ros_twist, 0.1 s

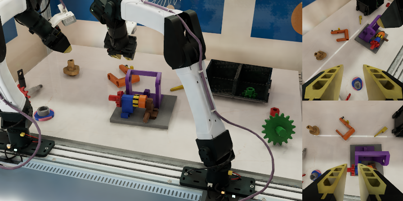R 301 65 204, 53 8 -85, 5 -100 -6, 22. L 270 252 231, 45 -49 -74, -74 -67 0, 40. Camera -816 -344 756, 82 23 -52, 27 -96 0

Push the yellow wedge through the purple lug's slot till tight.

right_twist: {linear: {x: 0.109, y: -0.044, z: -0.018}, angular: {x: 0.01, y: -0.01, z: -0.38}}
right_gripper: {position: 0.021}
left_twist: {linear: {x: 0.000, y: 0.000, z: 0.000}, angular: {x: 0.00, y: 0.00, z: 0.00}}
left_gripper: {position: 0.040}
